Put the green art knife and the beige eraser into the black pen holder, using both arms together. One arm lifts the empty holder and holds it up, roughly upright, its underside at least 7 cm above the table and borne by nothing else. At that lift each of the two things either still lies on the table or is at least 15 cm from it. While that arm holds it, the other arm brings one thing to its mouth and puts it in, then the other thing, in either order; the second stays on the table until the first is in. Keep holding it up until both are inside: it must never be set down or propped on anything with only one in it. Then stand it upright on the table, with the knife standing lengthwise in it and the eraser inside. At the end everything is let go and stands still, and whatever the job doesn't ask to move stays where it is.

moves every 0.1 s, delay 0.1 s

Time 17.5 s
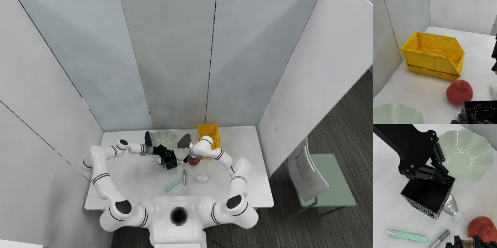C556 R495791388471593523562500578021e560741349 L472797402570567526534500406004e397704345

R467476504507501509490e484506499
R465490503506500508490
R468501502505500507490
R470505502505500506490
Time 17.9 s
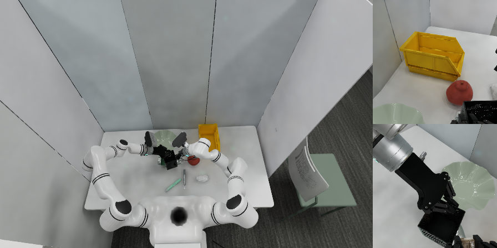C556 R483783391461586532563500578021e555742348 L472797402570567526534500406004e397704345

R476510501503500505490
R481511501502500504490
R488512501
R490512500e502499500
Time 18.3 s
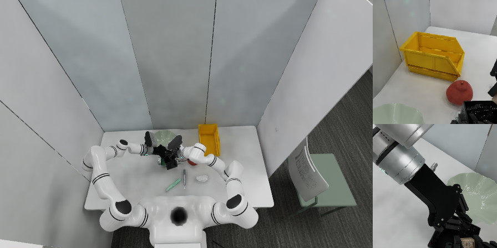C556 R474786392456582536563500578021e553746346 L472797402570567526534500406004e397704345

R494511500e505497502
R497508502
R497507502
R497507500
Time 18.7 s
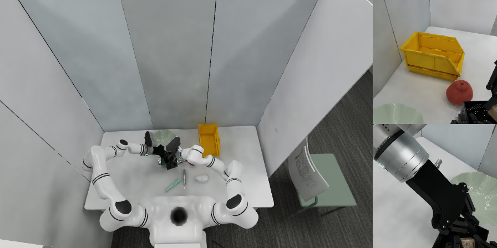C556 R472790392456582536563500578021e553746346 L472797402570567526534500406004e397704345

R497504499
R498504500e505495504
R498506501e506494504
R499503502
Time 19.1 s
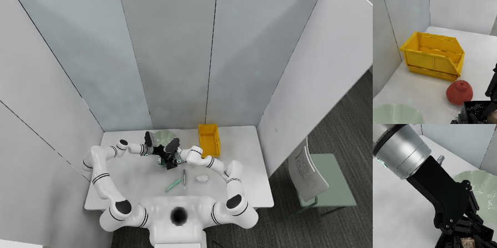C556 R471793391456582536563500578021e553746346 L472797402570567526534500406004e397704345

R498504501
R497505501
R498504500
R499502499e503496502
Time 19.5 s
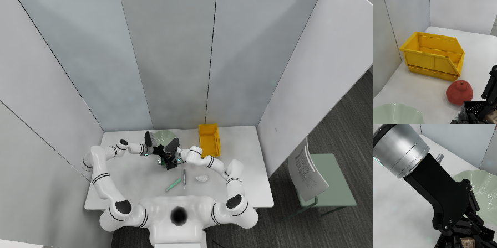C556 R470794392456582536563500578021e554745346 L472797402570567526534500406004e397704345

Re504496503
hold
hold
hold
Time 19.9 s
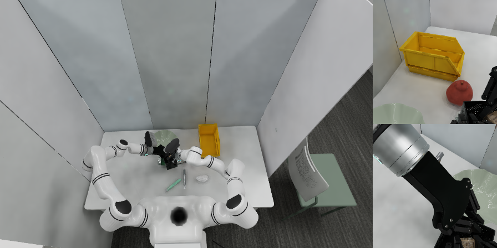C556 R471795392456582536563500577021e555744347 L472797402570567526534500406004e397704345

hold
R499500500500500501514
R499500500500500500505
hold
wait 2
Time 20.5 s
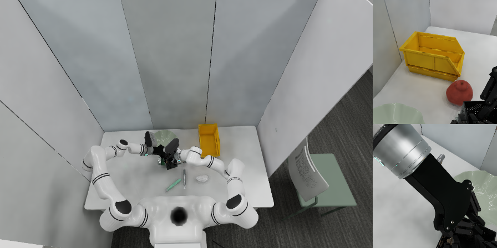C556 R470794392455582536563500578025e554744347 L472797402570567526534500406004e397704345

hold
hold
R504489499
R508477498
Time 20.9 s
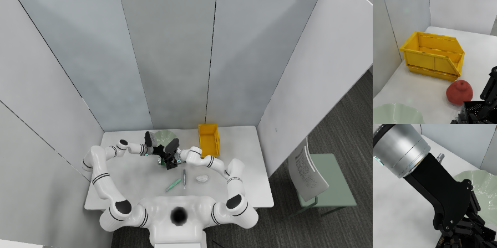C556 R471794392456582536563500578025e555744347 L472797402570567525534500406004e397704345

R506472489
R504476478501498500500
R498485470501495499500
R496493469501494498500
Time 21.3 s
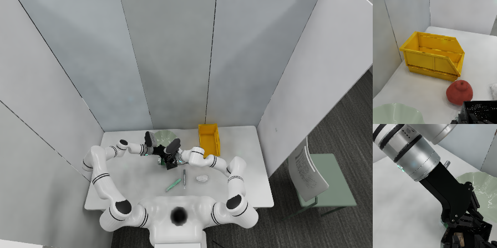C556 R472785385455582535562500579025e555742349 L472797402570567525534500406004e397704345

R494507469500491497500
R494517472500489496500
R495525477500486496507
R495527481500484496507
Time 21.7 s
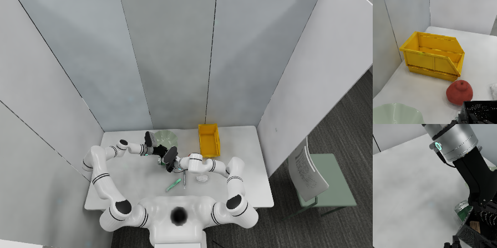C556 R470789373455585529550497587026e555743348 L472797402570567525534500406004e397704345

R498530485500484495505
R498530486500483495500
R498531488499483494500
R498532489499483494500
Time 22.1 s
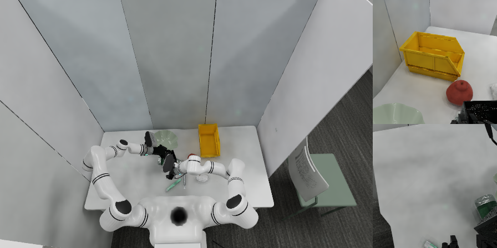C556 R470802366457588518526493596032e556744347 L472797402570567525534500406004e397704345

R497531489500482495500
R497531489500481495500
R498529491500482495500
R497526492500482495500
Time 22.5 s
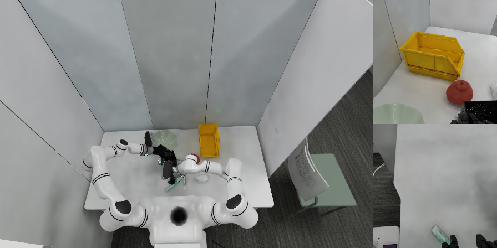C556 R470816362462592506498492600032e553744347 L472797402570567525534500406004e397704345

R497521494500482494500
R496518494500482494500
R496514495500482495500
R497512495500482495500e476487506
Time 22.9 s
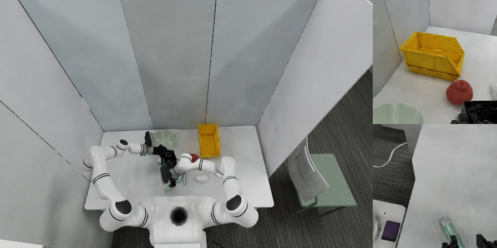C556 R470825360470595497471494596032e546742349 L472797402570567525534500406004e397704345

R497509496500483495500e475485506
R496506498500484495500
R497506498500486496500
R497506496500488496500
